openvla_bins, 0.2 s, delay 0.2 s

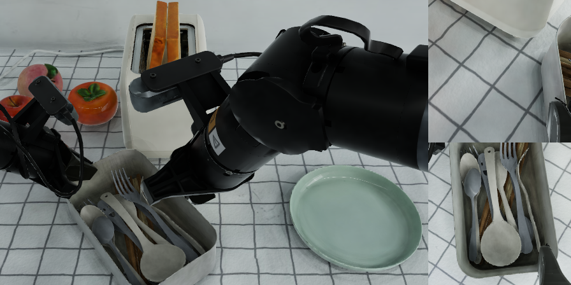R -18 40 474, -30 35 89, 83 -36 42, 18. L -183 38 635, 51 27 82, 62 54 -57, 5. Camera 520, 2 -73 -68

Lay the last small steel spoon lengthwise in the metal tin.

128 128 128 128 128 128 46 128 123 123 129 128 128 43
